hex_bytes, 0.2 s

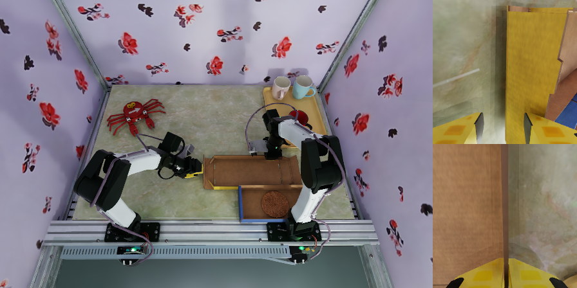R 242 916 485, 2 100 1, -1 -1 100, 2. L -65 913 406, 71 70 -1, 70 -71 2, 32. Camera 949, 1 86 51, 100 -1 0

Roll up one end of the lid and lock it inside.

800800800800800800FFF7F28A48BE7F87ED7FAA53
